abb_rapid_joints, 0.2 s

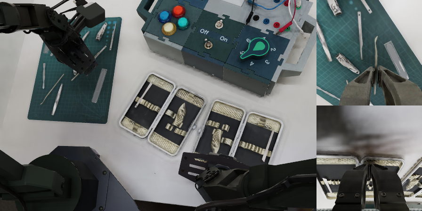R joints 87 23 44 -42 29 -41, 76 -2 16, 29 1 -96, 21 97 8, 0. L joints 6 14 42 0 33 47, 299 324 52, 0 1 -100, -66 -75 0, 2. Camera -4 -1 712, 28 19 -94, 5 -98 -18
T_ROB_R: MoveAbsJ [87.3,22.6,44.0,-42.0,28.9,-41.3], vmax, fine, tool0;
T_ROB_R: g_MoveTo 0.0;
T_ROB_L: MoveAbsJ [6.2,14.4,41.5,-0.4,32.8,47.2], vmax, fine, tool0;
T_ROB_L: g_MoveTo 2.5;

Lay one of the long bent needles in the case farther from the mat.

T_ROB_R: MoveAbsJ [87.4,22.7,44.0,-41.5,29.2,-41.7], vmax, fine, tool0;
T_ROB_L: MoveAbsJ [6.1,13.6,41.5,-0.4,33.1,47.2], vmax, fine, tool0;
T_ROB_L: g_MoveTo 0.0;
